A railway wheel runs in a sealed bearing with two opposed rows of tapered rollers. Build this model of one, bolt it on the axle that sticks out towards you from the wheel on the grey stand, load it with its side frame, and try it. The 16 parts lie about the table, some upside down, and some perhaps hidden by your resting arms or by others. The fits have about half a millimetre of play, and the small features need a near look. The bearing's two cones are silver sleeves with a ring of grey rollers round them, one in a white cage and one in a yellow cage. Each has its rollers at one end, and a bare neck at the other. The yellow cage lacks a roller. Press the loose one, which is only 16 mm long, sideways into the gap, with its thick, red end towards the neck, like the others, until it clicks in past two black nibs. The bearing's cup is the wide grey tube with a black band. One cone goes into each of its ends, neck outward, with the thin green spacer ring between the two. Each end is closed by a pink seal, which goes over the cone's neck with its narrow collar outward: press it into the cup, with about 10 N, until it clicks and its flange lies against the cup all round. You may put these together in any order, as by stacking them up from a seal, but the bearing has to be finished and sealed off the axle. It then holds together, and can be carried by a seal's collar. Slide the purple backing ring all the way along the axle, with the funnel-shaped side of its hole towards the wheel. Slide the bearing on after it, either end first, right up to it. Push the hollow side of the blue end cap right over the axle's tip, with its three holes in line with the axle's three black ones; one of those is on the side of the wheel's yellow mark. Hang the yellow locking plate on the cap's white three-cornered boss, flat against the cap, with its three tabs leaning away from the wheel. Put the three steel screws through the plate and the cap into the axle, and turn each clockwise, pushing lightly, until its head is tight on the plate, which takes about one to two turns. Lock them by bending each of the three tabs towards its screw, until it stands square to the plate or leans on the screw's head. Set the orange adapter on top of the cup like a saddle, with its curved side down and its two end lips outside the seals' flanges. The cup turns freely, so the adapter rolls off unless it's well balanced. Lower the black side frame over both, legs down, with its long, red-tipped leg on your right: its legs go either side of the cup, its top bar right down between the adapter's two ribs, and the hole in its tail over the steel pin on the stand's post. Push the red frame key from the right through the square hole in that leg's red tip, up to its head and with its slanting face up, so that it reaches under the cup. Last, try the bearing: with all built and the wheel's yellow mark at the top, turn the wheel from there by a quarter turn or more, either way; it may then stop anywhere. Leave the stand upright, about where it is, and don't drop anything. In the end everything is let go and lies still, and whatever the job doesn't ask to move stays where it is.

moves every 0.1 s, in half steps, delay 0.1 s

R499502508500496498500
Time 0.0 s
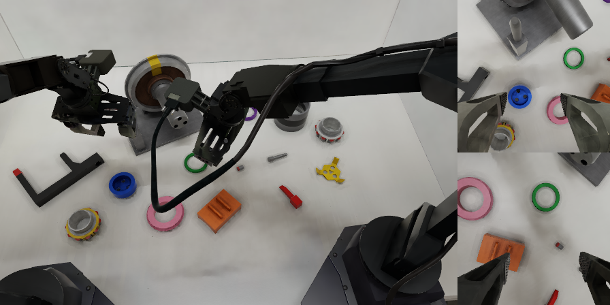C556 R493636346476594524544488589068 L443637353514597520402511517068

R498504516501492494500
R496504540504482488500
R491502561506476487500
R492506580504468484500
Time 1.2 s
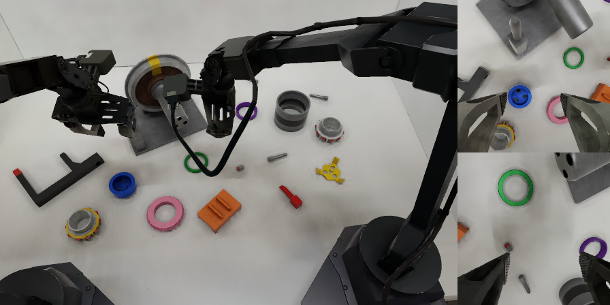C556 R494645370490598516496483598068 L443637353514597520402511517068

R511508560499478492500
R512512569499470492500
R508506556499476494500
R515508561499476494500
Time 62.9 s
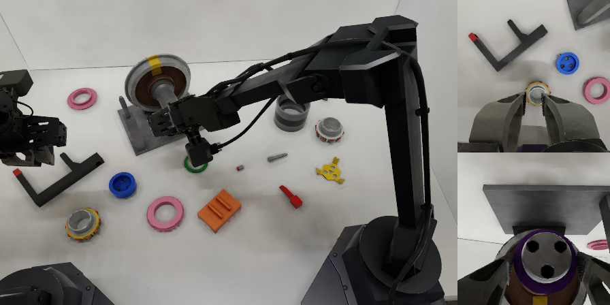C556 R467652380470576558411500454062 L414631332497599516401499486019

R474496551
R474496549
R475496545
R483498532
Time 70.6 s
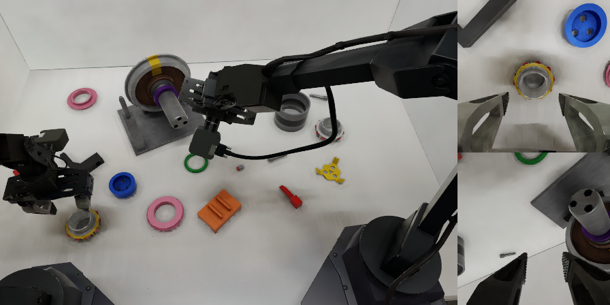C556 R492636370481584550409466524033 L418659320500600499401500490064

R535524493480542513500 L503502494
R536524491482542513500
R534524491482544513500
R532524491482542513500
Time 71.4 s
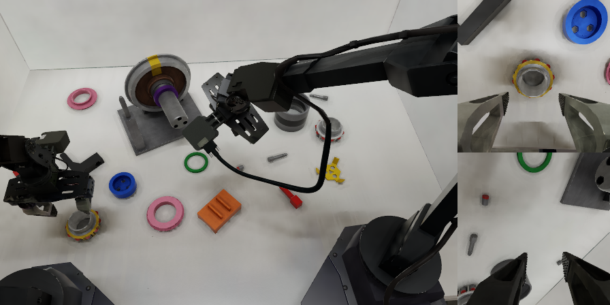C556 R501640366489590542437461567033 L419659319500600499400500490064

R529522484482544511500
R529522484482542511500
R528522486482544511500
R529524484482544509500
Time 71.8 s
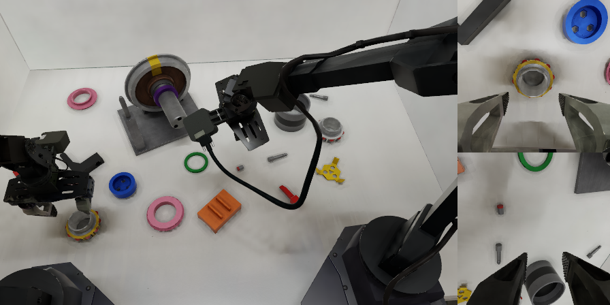C556 R505642363492593536460464584033 L419659319500600499400500490064

R529522482482544509500
R527522482482544509500
R525520484482544509500
R525520482482544509500
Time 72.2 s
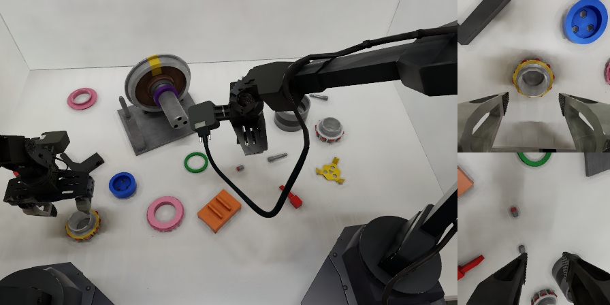C556 R509644360494596529489470595033 L419659319500600499400500490064

R525520482482546509500
R523518481483546507500
R521518481483544507500
R521518481483544506500
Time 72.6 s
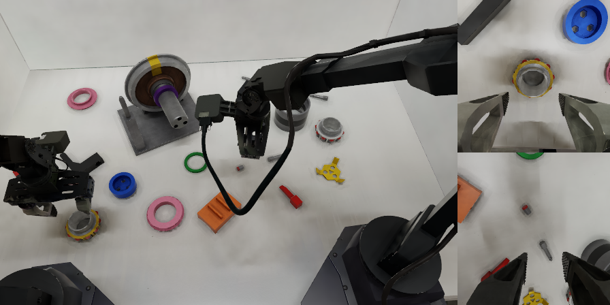C556 R512645356495597523513478597033 L419659319500600499400500490064

R519520479483546506500
R512522486483544506500
R507526491483544506500
R498536502483544506500
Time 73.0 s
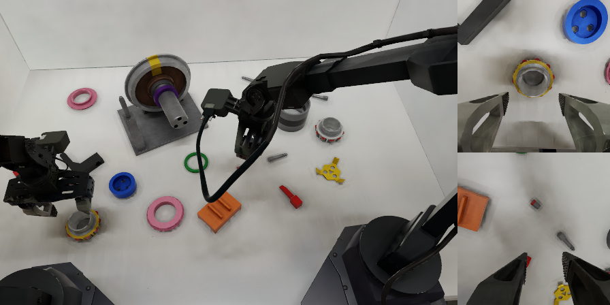C556 R514647353496599516539486591033 L419659319500600499400500490064

R491546509481546505500
R481550517483544506500
R476550525483544506500
R478550523485542504500
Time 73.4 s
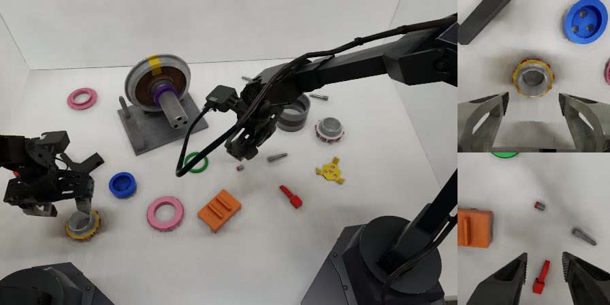C556 R513653353496600508562496578033 L419659319500600499400500490064

R481546521488538502500
R483540520490530502500
R490528515492518501500
R494526513494516501500
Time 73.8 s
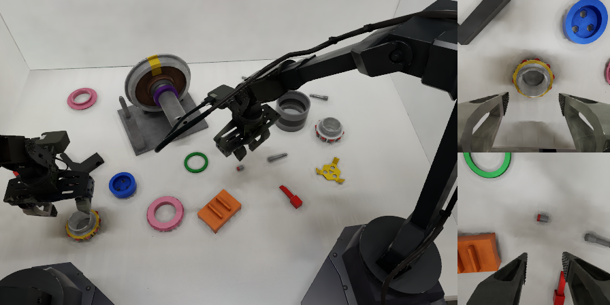C556 R510658355496600503576501565033 L419659319500600499400500490064

R494524513494518501500
R494526513494518501500
R492526513494516501500
R494524511494514501500
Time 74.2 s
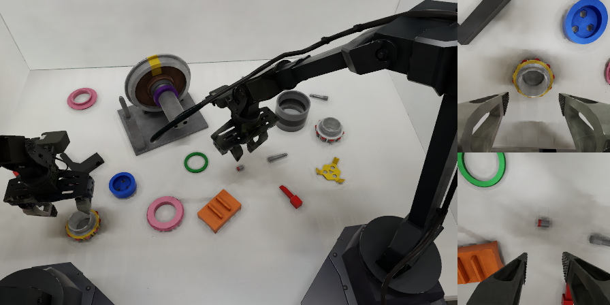C556 R509660356495600501582503558033 L419659319500600499400500490064

R494524511494514499500
R494524511494514499500
R497518510496510499500
R499516506498506500500
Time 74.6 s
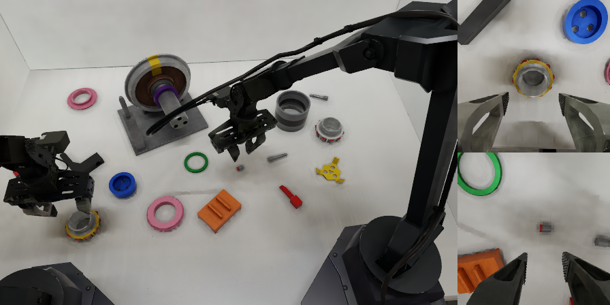C556 R508663357495600499585505552033 L419659319500600499400500490064

R501512506
R501512506
R501512506
R501512506
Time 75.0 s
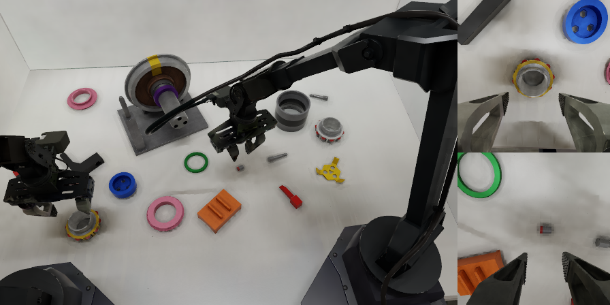C556 R507663357495600499586505551033 L419659319500600499400500490064

R501510506
R499506506
hold
hold
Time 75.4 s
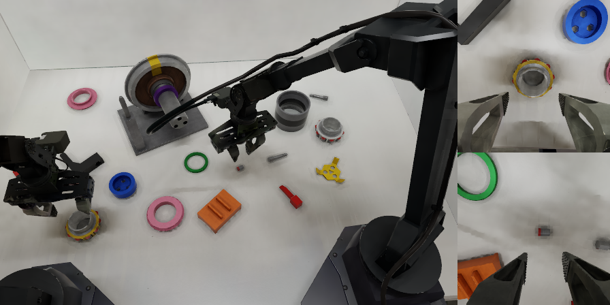C556 R508664358495600499586505550033 L419659319500600499400500490064

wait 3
L500506502
L500512502
L498526500
L498538498
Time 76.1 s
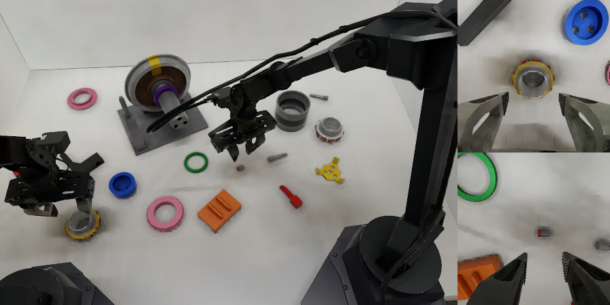C556 R508664358495600499586505550033 L419660319500600499400500490064

L498528498
L498526498
L500528498
L500528498
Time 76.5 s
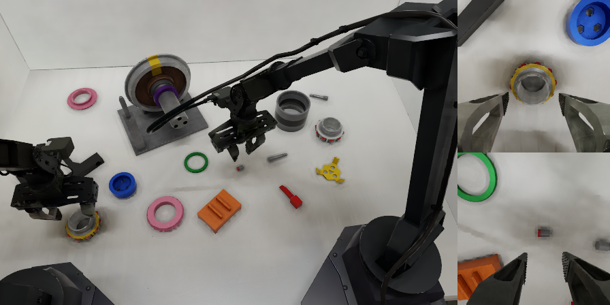C556 R508664358495600499586505550033 L419665319500600499400500490064

L500518498
L498516498
L498516498
L499518496
